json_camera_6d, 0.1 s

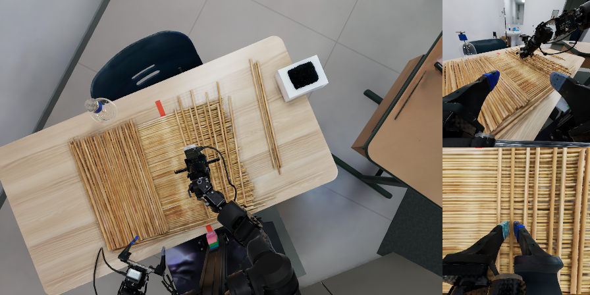R -101 15 1333, -19 -59 79, 96 -30 1, 6. L -242 325 1208, 36 -93 1, 93 36 -4, 91. Camera 1356, 0 -4 -100
{"right": {"position": [-0.101, 0.015, 1.333], "rotation": [-0.230, -0.754, -0.616, 0.955, -0.296, 0.006], "gripper": 0.006}, "left": {"position": [-0.242, 0.325, 1.208], "rotation": [-0.034, -0.019, -0.999, 0.931, 0.363, -0.038], "gripper": 0.091}}

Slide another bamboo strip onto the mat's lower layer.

{"right": {"position": [-0.095, 0.035, 1.332], "rotation": [-0.231, -0.754, -0.615, 0.954, -0.298, 0.007], "gripper": 0.000}, "left": {"position": [-0.242, 0.325, 1.208], "rotation": [-0.034, -0.019, -0.999, 0.931, 0.363, -0.038], "gripper": 0.091}}
